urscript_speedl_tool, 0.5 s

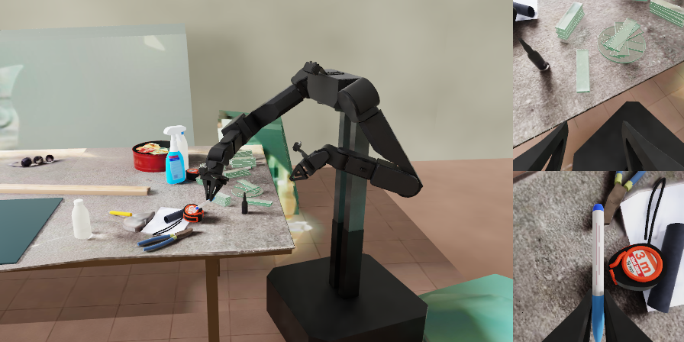R -179 716 1663, -20 87 -46, -91 1 42, 11. L 154 676 1792, -69 66 28, 38 0 92, 53. Camera 809, 0 34 94, 100 0 0

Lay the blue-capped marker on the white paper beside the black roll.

speedl(in_tool([0.016, 0.137, 0.011, -0.13, 0.12, 0.22]), a=5) # right
rq_move(255) # right
speedl(in_tool([0.000, 0.000, 0.000, 0.00, 0.00, 0.00]), a=5) # left
rq_move(117) # left
